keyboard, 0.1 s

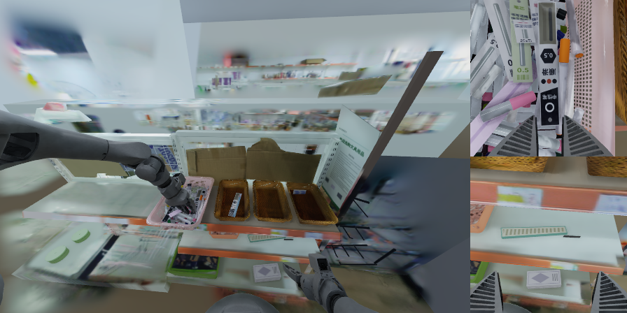R 265 711 250, -1 77 64, 100 0 3, 119. L -239 612 453, 23 96 14, 97 -22 -5, 31. Base. Camera 676, -1 52 85, 100 1 0

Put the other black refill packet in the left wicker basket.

L> f1
